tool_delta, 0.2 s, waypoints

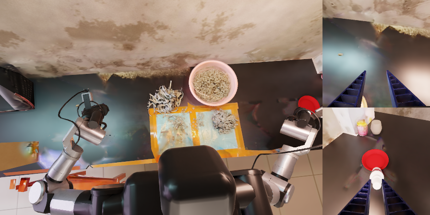R 787 968 204, 71 56 43, 52 0 -85, 24. L -329 935 248, -16 77 62, 97 1 24, 44. Camera 1121, 0 97 24, 100 0 0

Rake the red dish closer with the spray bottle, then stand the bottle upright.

R516496546501500499476 L500500500500500500499
